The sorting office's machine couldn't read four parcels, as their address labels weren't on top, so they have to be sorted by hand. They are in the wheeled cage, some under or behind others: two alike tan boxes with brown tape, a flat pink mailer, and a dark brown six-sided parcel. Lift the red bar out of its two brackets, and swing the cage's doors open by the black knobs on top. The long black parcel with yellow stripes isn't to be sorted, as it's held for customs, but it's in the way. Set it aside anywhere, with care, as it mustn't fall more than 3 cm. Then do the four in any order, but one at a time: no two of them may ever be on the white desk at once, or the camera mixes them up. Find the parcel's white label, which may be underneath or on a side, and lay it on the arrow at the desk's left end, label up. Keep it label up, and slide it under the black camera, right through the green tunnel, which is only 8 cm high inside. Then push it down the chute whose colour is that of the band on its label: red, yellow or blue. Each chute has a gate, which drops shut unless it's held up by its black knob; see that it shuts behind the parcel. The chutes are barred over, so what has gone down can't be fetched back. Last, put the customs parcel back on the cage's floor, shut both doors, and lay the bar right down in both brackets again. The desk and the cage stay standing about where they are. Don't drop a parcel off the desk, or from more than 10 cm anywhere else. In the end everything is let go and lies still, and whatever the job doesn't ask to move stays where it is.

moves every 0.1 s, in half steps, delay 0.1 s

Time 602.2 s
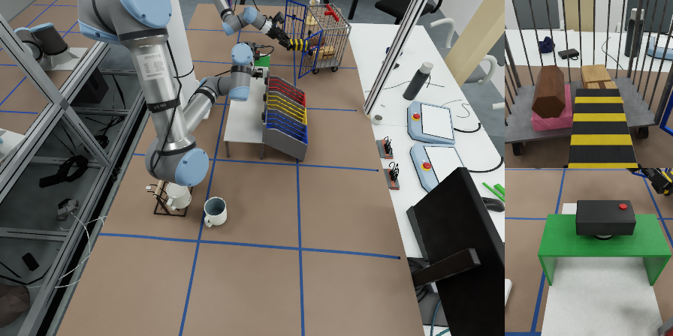C555 R497693517505577564600500492077 L560720631582557499499500400061

L434632549500534500490
L457618540500526500490
L472604530500518500490
L482584520500512500490
L489568509500508500490
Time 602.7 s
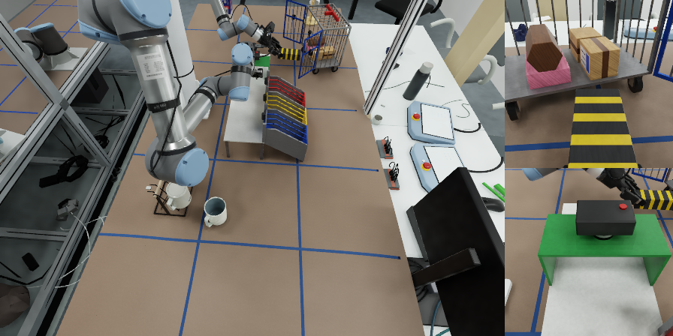C555 R497693517505577564600500492077 L552738637581557488485500401061

L494546503
L496528501
L498516498
L498508498
L498504498
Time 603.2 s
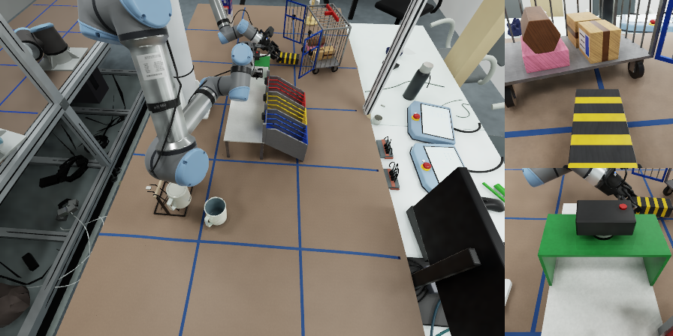C555 R497693517505577564600500492077 L551743638581557486483500402061

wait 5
L500506500
L500512500
L500516500
L500518500
L500514500498498500525
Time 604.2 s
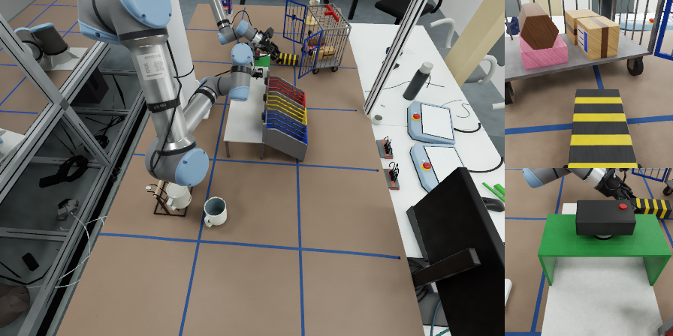C555 R497693517505577564600500492077 L551745638581557486482500402061

L500510500498498500525
L500506502498498500525
L500502502500500500525
L500488502500500500522
L500472500500500500507
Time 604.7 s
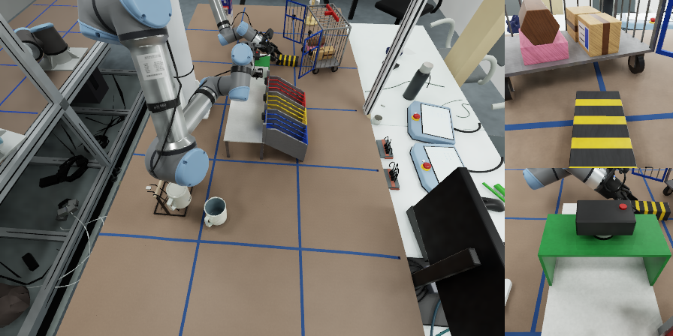C555 R497693517505577564600500492077 L551746638581557486483500401086

L502430502500498500500
L507394505500496500500
L532356516501478496496
L555332523501460494500
L585332535501446492495
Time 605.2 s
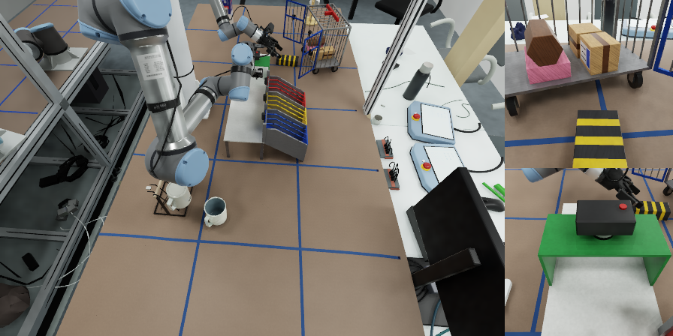C555 R497693517505577564600500492077 L553733638582557489487500401086

L608336543500436488490
L625386550500446486500
L640432551500458486500
L635476549502472486500
L629510546502484488504
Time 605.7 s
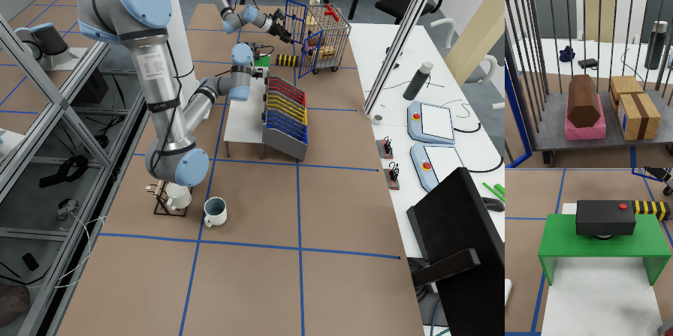C555 R497693517505577564600500492077 L570715644585551512514500401076

L602520537503492490505
L578522528501496492505
L551516518501498496505
L530508512
L517504508
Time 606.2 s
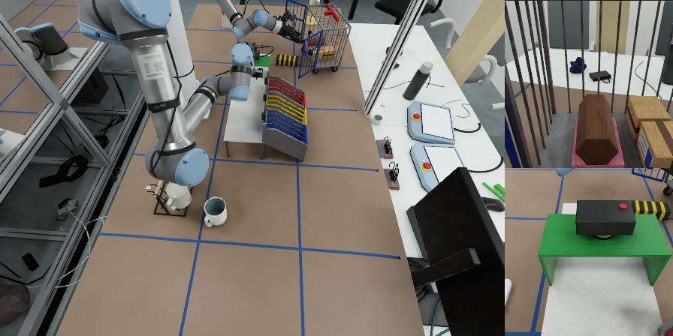C555 R497693517505577564600500492077 L583718648587547516518500402081

L509500505
L504500503
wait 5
L510504501
L521508503
L543518507
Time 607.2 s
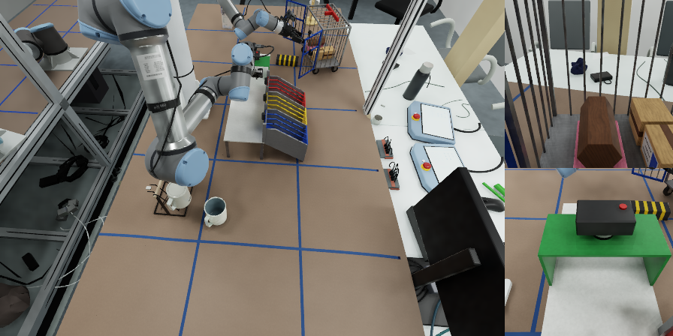C555 R497693517505577564600500492077 L585718649587547516518500402081

L562526510
L576532512
L582534514
L572530513
L560524510
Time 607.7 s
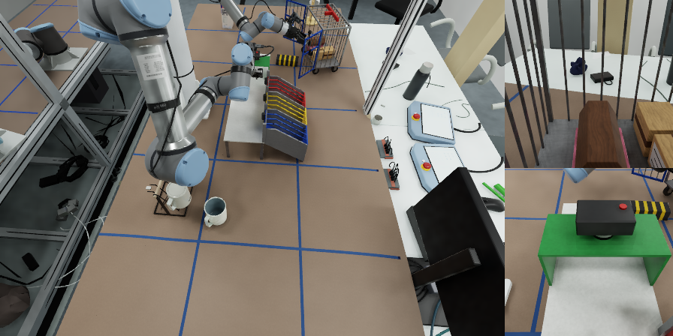C555 R497693517505577564600500492077 L595723651587547516518500402081

L539516507500502498460
L523510503500502498460
L510504501500502500460
L504502499
L502500500500500500460
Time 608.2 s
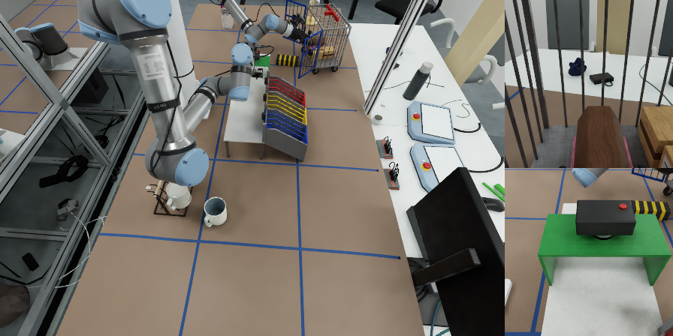C555 R497693517505577564600500492077 L600725652587547516518500402055

L500500500500500500460
L492486499500500500460
L486472498500500500460
L458454487494496503490
L433442480491490505490
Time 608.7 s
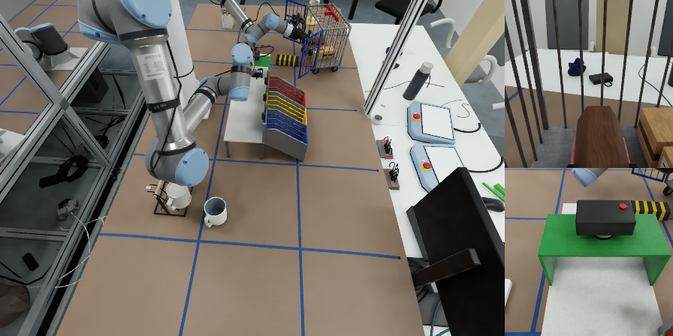C555 R497693517505577564600500492077 L599723651587547515517500402055

L390424464481484508490
L354414450475478513490
L328406435464468519490
L311402425456460522490
L305410410440446532490
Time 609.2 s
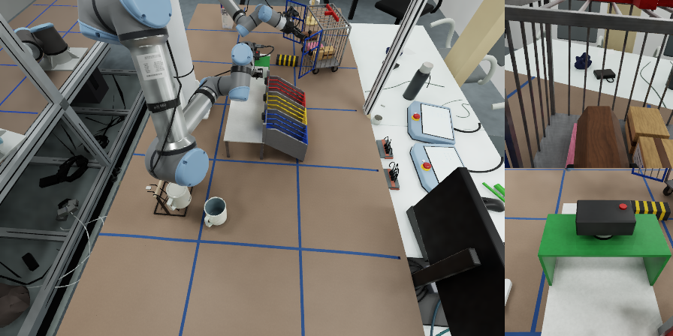C555 R497693517505577564600500492077 L580711644582555518529489405055

L301418396426432538490
L301430382409418548490
L300438374400408553490
L301442364392402556490
L303442360389398559490
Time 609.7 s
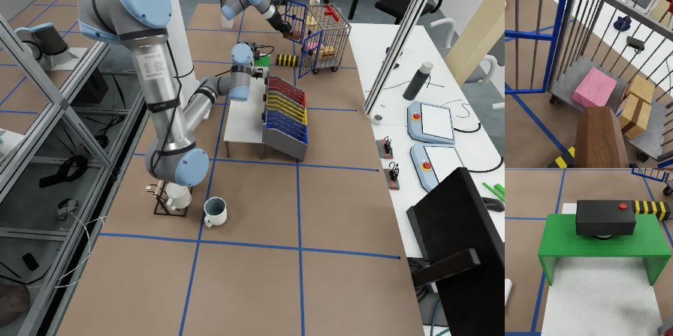C555 R497693517505577564600500492077 L551701627559579516566464435055

L304442358387396561490
L306440353385396561490
L312442355389398561490
L317442358391402560490
L337454376402412555490
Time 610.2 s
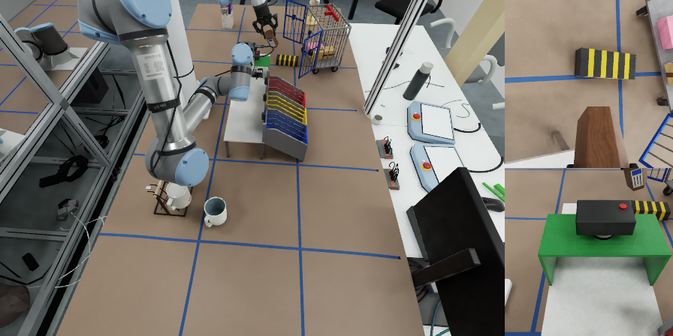C555 R497693517505577564600500492077 L523692605531594486595469503055

L353464390414422549490
L391496421436444536490
L422526445457462526490
L454542470476478515490
L474552485487488510490
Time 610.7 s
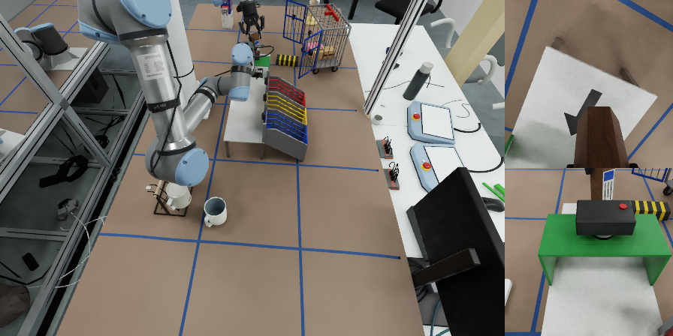C555 R497693517505577564600500492077 L506691591521589459592497540055

L487540494495494505490
L492528499
L496516501
L496508501
L498504500
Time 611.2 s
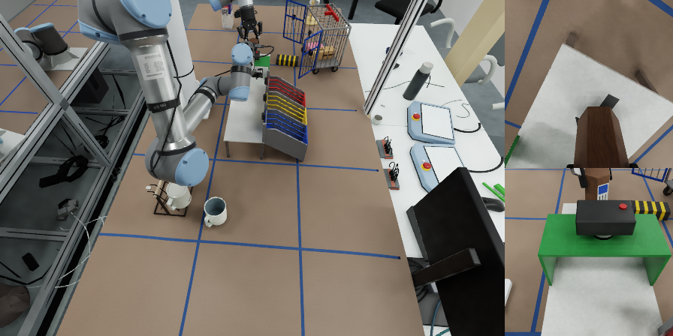C555 R497693517505577564600500492077 L504695591520588458591500542055

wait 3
L498508502
L498514502
L500520502
L500522500
L500518500500500500526
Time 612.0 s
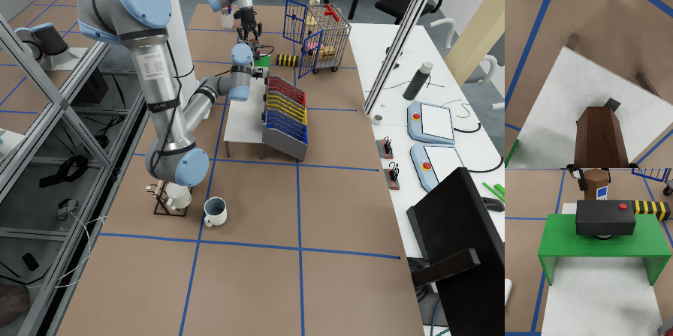C555 R497693517505577564600500492077 L504698591520589458590500543055

L500512500500500500527
L500506500500500500526
L500502500500500500526
L500498498500514500527
L500494498500526500511
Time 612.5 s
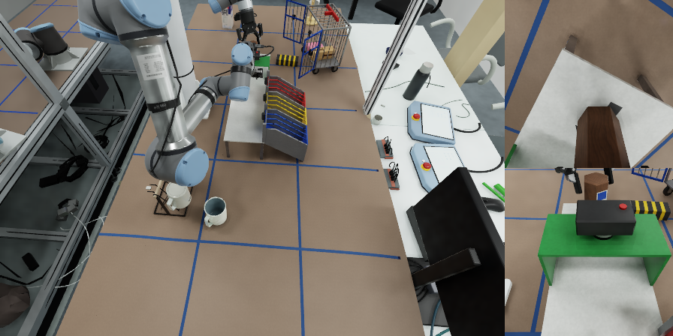C555 R497693517505577564600500492077 L504699591520589458591500543081

L499484496500562500507
L501472492500594500507
L499466492500628500500
L497460494500652500500
L498458498498658500500
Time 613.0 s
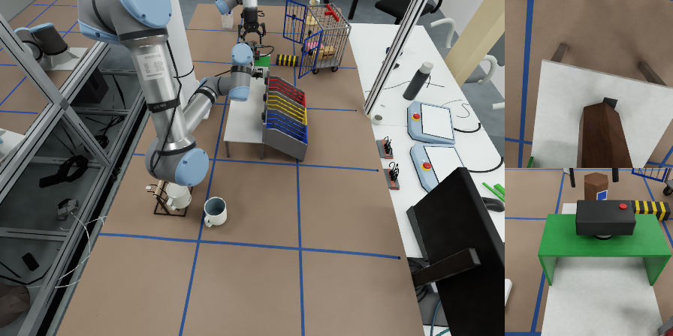C555 R497693517505577564600500492077 L503697590500589455600500500088

L498456500496660501500
L498456500496656502500
L498454500496656502500
L498456498496658502500
L498454498496662502500
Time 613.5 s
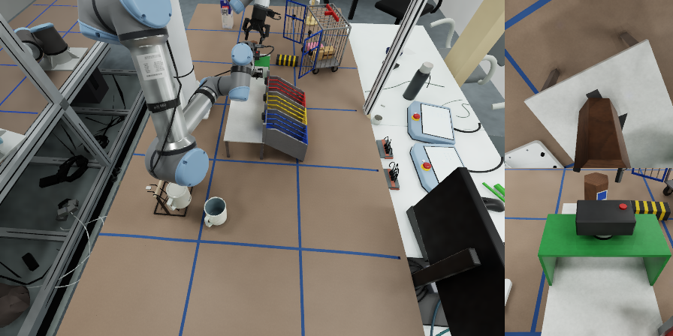C555 R497693517505577564600500492077 L503694591472590466577501437088

L499458496497672504500
L498462496497652504500
L499464492497668506500
L501466490497686506494
L502468486499704506494
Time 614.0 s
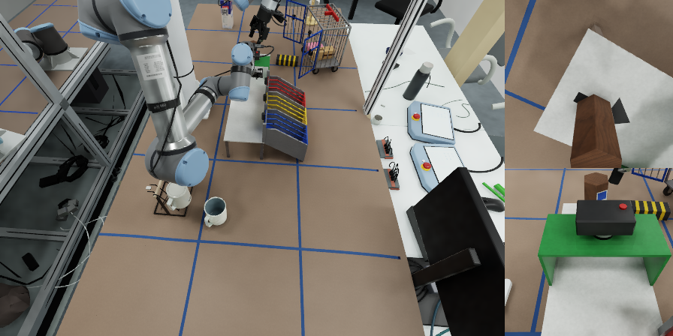C555 R497693517505577564600500492077 L504691590459590487531501405088

L502470482499718508493
L505470479501728508490
L505470479503720508500
L507470479503706508500
L508472481505674507500
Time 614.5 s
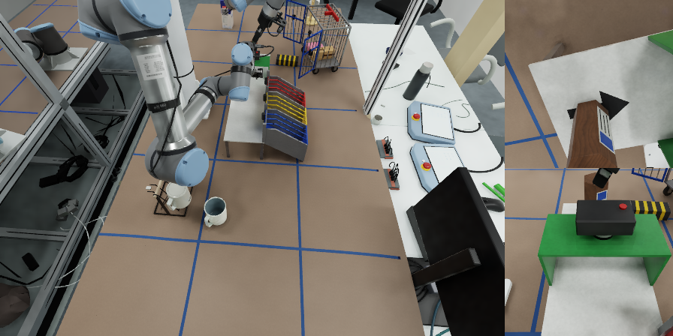C555 R497693517505577564600500492077 L505690588464591522450501413078

L508476483505638507500
L506482487505590505500
L505488491502554504500
L501492496500528502500
L502494498500514500500
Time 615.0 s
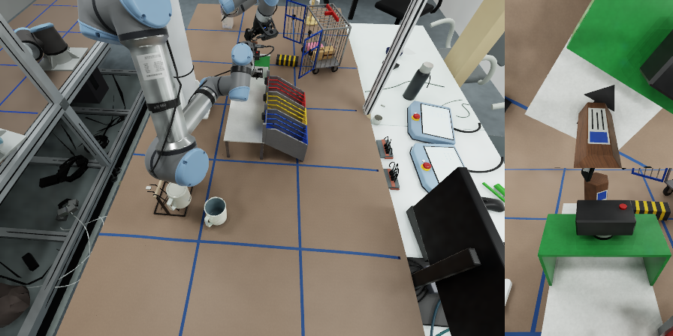C555 R497693517505577564600500492077 L506688586479589541411500455077

L500496498500506500500
L500496498
L500496498
hold
hold
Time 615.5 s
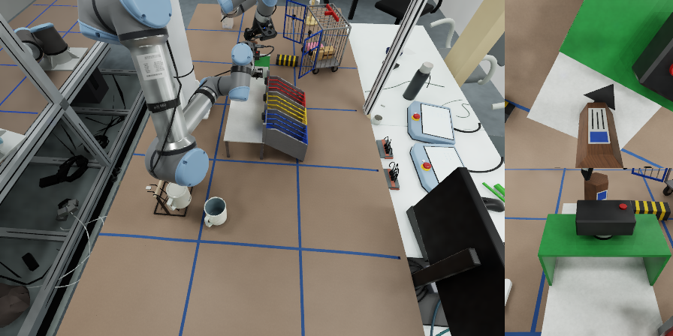C555 R497693517505577564600500492077 L506687586481589542410500457077

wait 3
L497514506
L494530515
L487554528
L481574539
L481574539
L482568537
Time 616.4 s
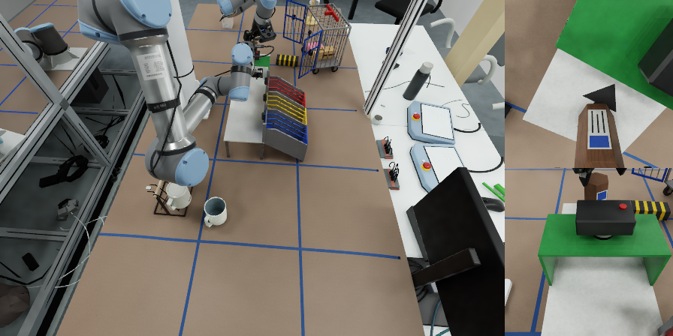C555 R497693517505577564600500492077 L505693589480589541410500457077

L489548526500500500460
L492532517500500500460
L497518510500500500460
L499510506
L499504504500500500460
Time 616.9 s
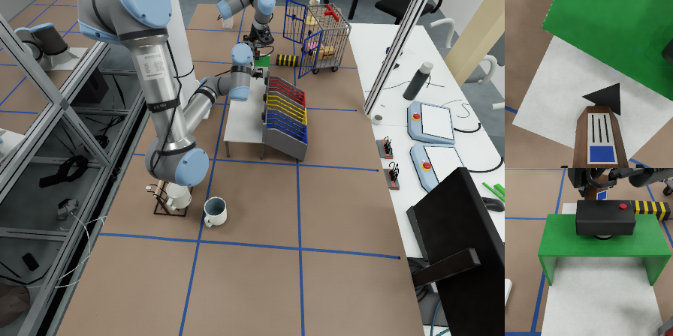C555 R497693517505577564600500492077 L503699592480589541410500457055

L498502502500500500460
L498488502500500500460
L498472502500500500460
L499456504484504498490
L502442502463510495490
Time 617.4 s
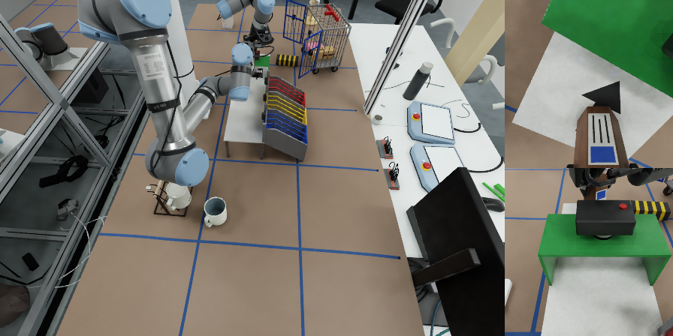C555 R497693517505577564600500492077 L503697592480589541410500457055

L502458504436516488490
L503480506415522485490
L503496506403526482490
L501504504399528481490
L499506504401528480490
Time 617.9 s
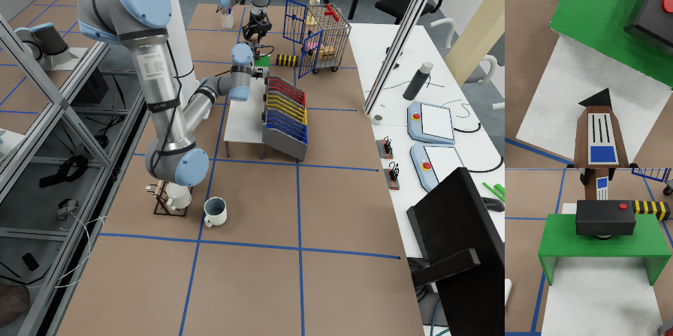C555 R497693517505577564600500492077 L504695592489599505406491467055

L497506504403528482490
L497508506405526482490
L495508509405526482490
L496512513403526482490
L496514515401526482490
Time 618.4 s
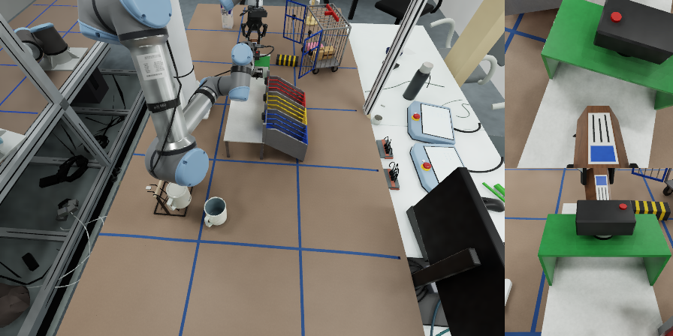C555 R497693517505577564600500492078 L504696591496592462402489484055

L494514517399528481490
L494516519395530481490
L493520521397528481490
L493524525397528481490
L491542525415524485490
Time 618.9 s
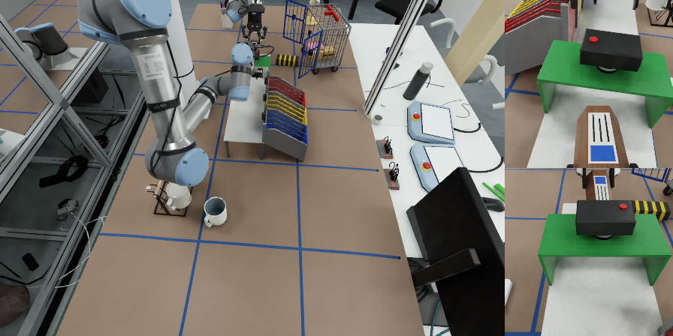C555 R497693517505577564600500492078 L505698591496569428400493499055

L491558523432520489490
L490562519451514492490
L492560515469508496490
L495542509484504498490
L497528504492502499490
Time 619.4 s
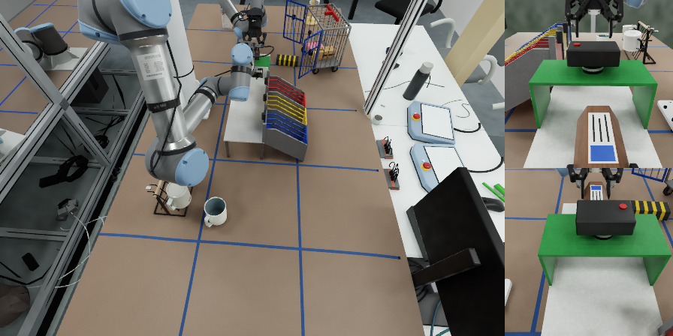C555 R497693517505577564600500492078 L504706594493547412400499508055

L500516502
L500508500
L502504500
hold
hold
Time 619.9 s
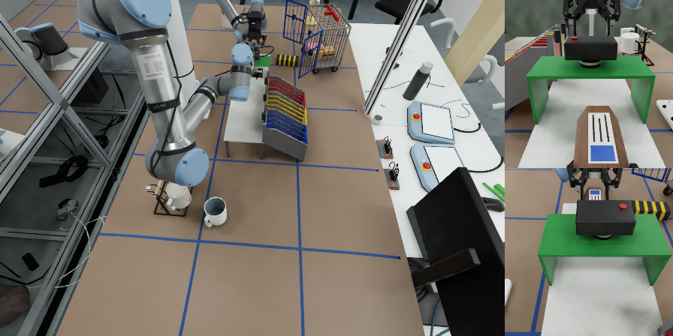C555 R497693517505577564600500492078 L504708594492545411400500509055

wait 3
L500506500
L500514500
L498520500
L498522500498500500490
L498518500498500500526
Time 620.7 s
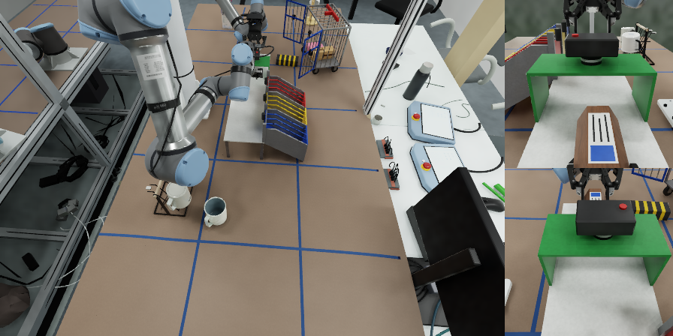C555 R497693517505577564600500492078 L504710594492545411400500508055

L500512500498500500526
L500506500498500500526
L500504500500500500526
L500502514500500500523
L502502528500500500508
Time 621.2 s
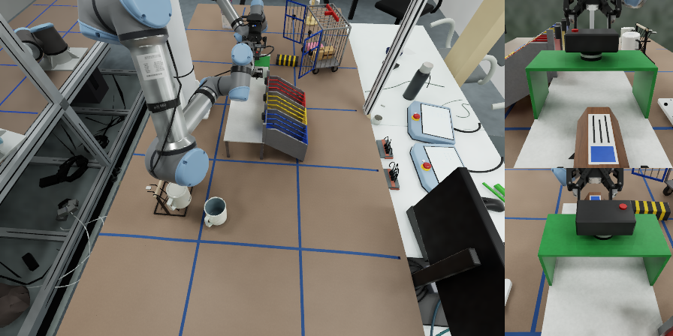C555 R497693517505577564600500492078 L504711594492544411400500508081

L503504552
L506506576502500500500
L508506576
L507504568
L504502548502500500460
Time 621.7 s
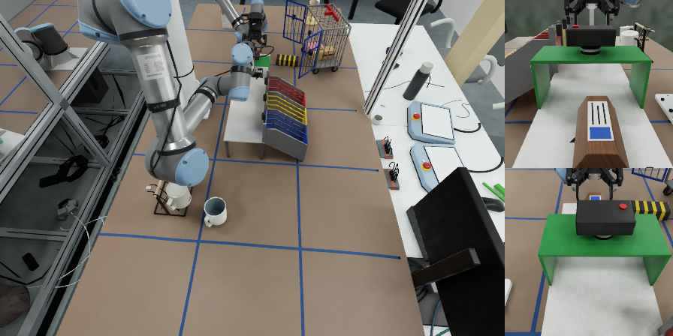C555 R497693517505577564600500492078 L504712602492545411400500508080

L502502532502500500460
L501500520502500500460
L502500512
L501500508502500500460
L501500504500500500462
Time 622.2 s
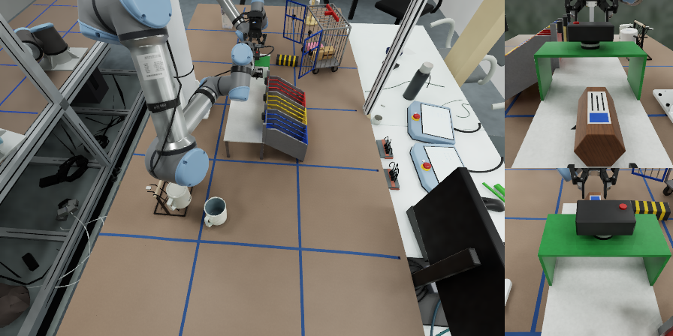C555 R497693517505577564600500492078 L505712606492545411400500509040

L501500504500500500476
L500500502500500500476
L500500500500500500485
hold
hold
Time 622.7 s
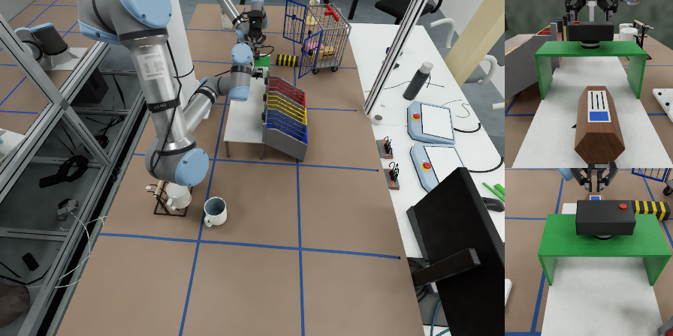C555 R497693517505577564600500492078 L505712606492545411400500509016

hold
L498500488
L497502476
L497502458
L495502442
L492502418
L489500399
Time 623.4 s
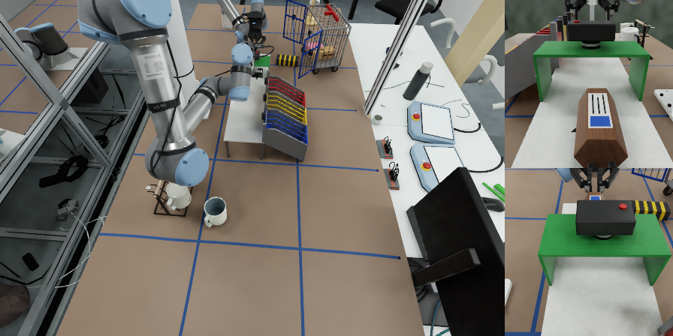C555 R497693517505577564600500492078 L504713602492546411400500508016

L487500383
L487498371
L487498365
L486498361
L486498359
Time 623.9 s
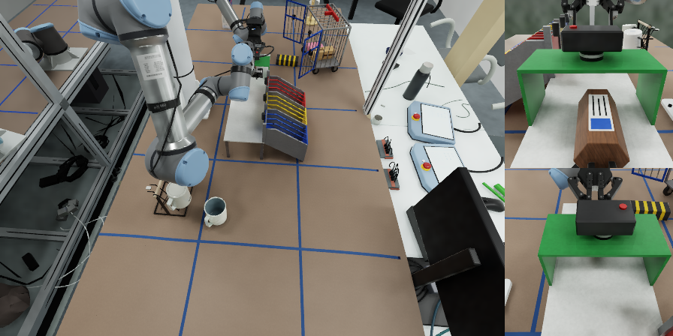C555 R497693517505577564600500492078 L503713584492546411400500508016

L484498357
L485498365
L485498371
L488498391
L488498409
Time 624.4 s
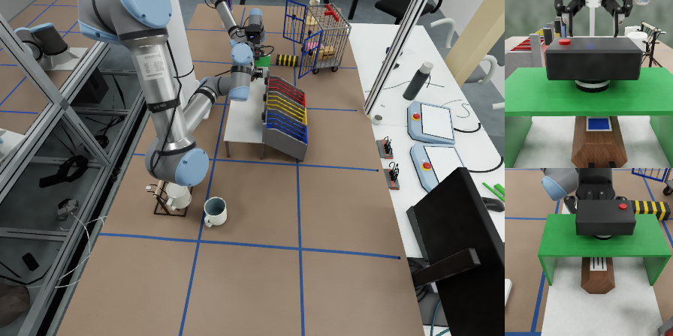C555 R497693517505577564600500492078 L501713564492546411400500508016

L492498437
L495500460
L497500476
L498500488
L499500492
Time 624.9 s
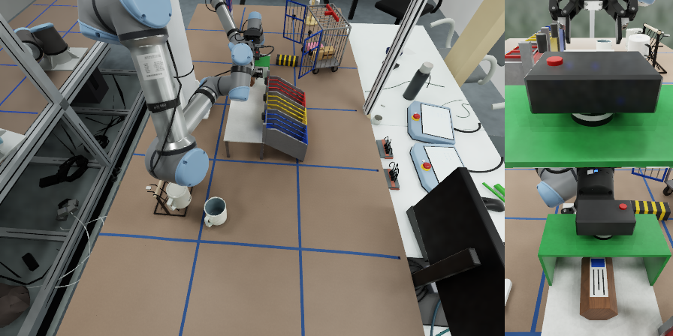C555 R497693517505577564600500492078 L500713556492546411400500508016

L498500496
hold
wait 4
R499510508502500500500 L502496516
R500520516504500499500 L504494530
R501546538508500499500 L506486560
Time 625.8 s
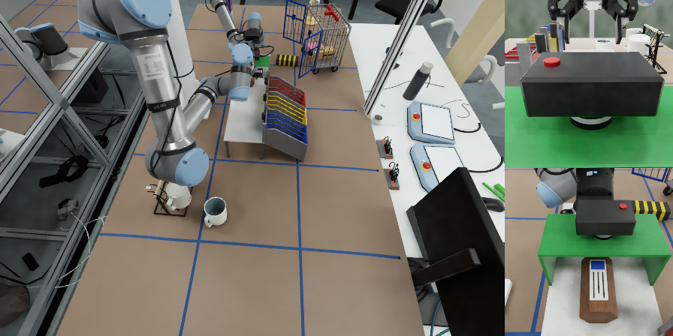C555 R497694517506577564600500492078 L500713556492546411400500509016

R502570560514500500500 L509480586
R503580572514500500500 L513466601502500500500
R504584578514500500500 L516454611
R504578576512500498500 L522422592510502499500
R503570574508500499500 L529392573518506498500
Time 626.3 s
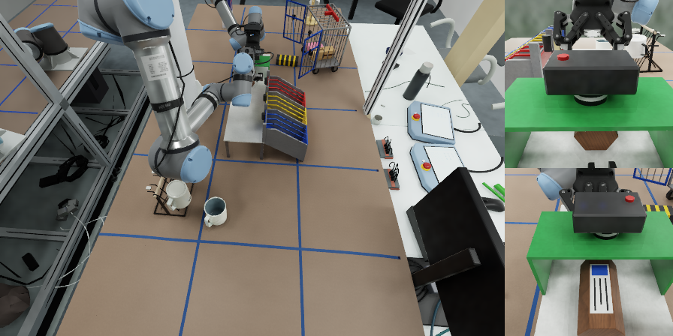C555 R498704526506572569600500492078 L502708570492546412400500509016

R502556562 L535366550524508497500
R503544552 L539350533528510496500
R501528536502500500460 L540342517530510496500
R501516522502500500460 L543338505532512496500
R500508512500500500460 L549346474532514496500
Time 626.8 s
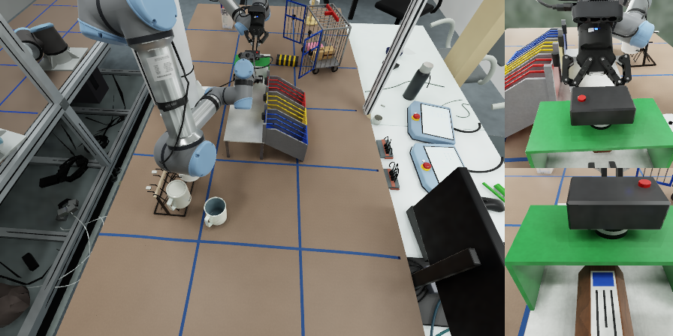C555 R498711534506571570600500492077 L507688575489558419401500513016

R499502506 L556356447531518494500
R498500502500500500460 L559386412530520494500
R498500502500500500460 L560412385528522494500
R497494494500500500460 L557440366524522495500
R496488486500500500460 L553462350520522495500
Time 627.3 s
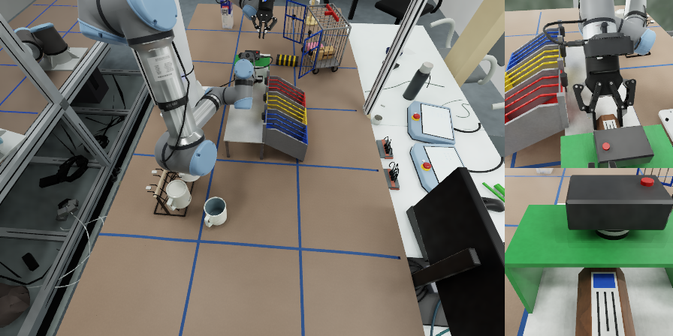C555 R498712535506571570600500491054 L516670564484570431403500523016

R493484461500508500490 L546482343518520496505
R488484437500516500490 L537492336514518496505
R486484405500540500490 L525504331510514499509
R481486381500562500490 L514512329508510499509
R478486374500592500490 L504520328506506499512
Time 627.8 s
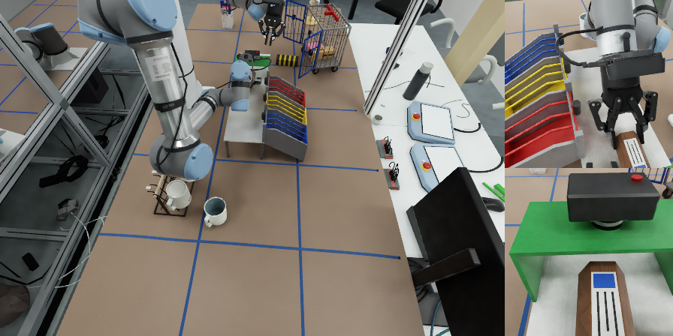C555 R497710526513571569598500481054 L522669540479576438405500532021

R479484370500614500490 L496526327504504499511
R481482369502632500490 L492530326502502500511
R481480369502642500490 L488532326502502500510
R482480357502642498490 L486532326500500500512
R480480347501640496490 L486532326500500500510
